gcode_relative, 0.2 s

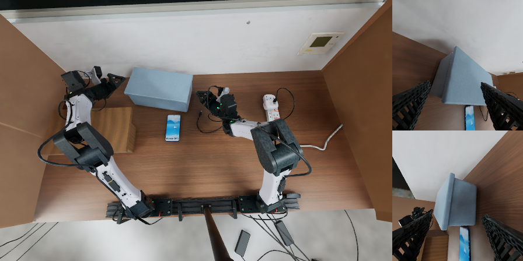R 499 -15 128, 76 58 -29, 1 -45 -89, 89. L 572 400 174, 74 -49 -47, -5 -72 69, 89. Camera 60 31 803, 36 -1 -93, -4 -100 -1

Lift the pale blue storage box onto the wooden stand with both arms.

T1 G91 G1 X24.9 Y23.5 Z-9.8 A6.2 B3.1 C1.2 S89.2
T2 G91 G1 X18.6 Y-4.6 Z-35.1 A-7.9 B1.9 C-3.5 S89.2
